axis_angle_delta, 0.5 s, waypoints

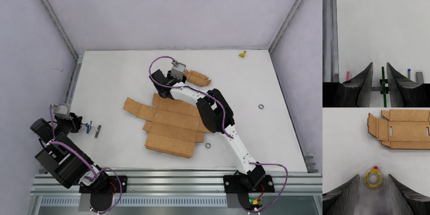R 504 -33 26, 77 -43 -46, -49 -87 1, 44. L 289 446 77, 93 -18 -32, -19 -98 1, 20. Camera -167 21 946, 50 4 -87, 0 -100 -4

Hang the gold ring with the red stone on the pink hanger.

right position: 0.4 0.0 -0.7; rotation: -0.78 0.56 0.28 0.5; gripper: 4.3
left gripper: 2.1
